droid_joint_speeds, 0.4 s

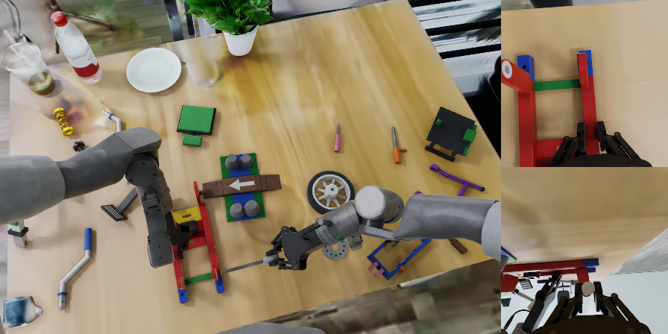R joints 83 33 -126 -91 -129 6 -37, 301 -4 69, -27 66 -71, -94 -35 3, 14. L joints -83 40 127 -78 -10 -40 -60, 298 208 16, -47 -17 -87, -34 94 0, 16. Camera 123 25 878, 43 4 -90, 10 -100 0

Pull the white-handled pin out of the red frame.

[0.00, -0.10, -0.04, 0.16, -0.04, -0.07, -0.06, 1.00, 0.00, 0.00, 0.00, 0.00, 0.00, 0.00, 0.00, 1.00]
